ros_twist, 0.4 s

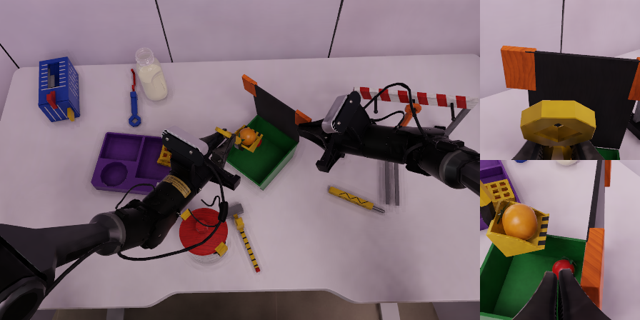R 386 -100 171, 45 76 -47, 86 -51 -1, 0. L 362 47 191, 80 -56 -22, -57 -82 3, 14. Camera -6 7 850, 44 2 -90, -1 -100 -3

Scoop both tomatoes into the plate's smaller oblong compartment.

right_twist: {linear: {x: 0.000, y: 0.000, z: 0.000}, angular: {x: 0.00, y: 0.00, z: 0.00}}
right_gripper: {position: 0.000}
left_twist: {linear: {x: 0.009, y: 0.128, z: 0.000}, angular: {x: 0.05, y: 0.13, z: 0.29}}
left_gripper: {position: 0.000}
